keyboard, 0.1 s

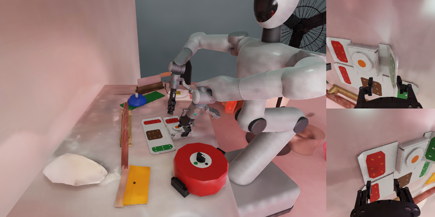R 38 585 964, -14 88 -45, 23 -41 -88, 48. L 89 579 776, -26 90 35, 23 41 -88, 49. Camera 646, 0 51 86, 100 1 0

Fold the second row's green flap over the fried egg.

R> a2 r7 w8 L> a1 w5 x1
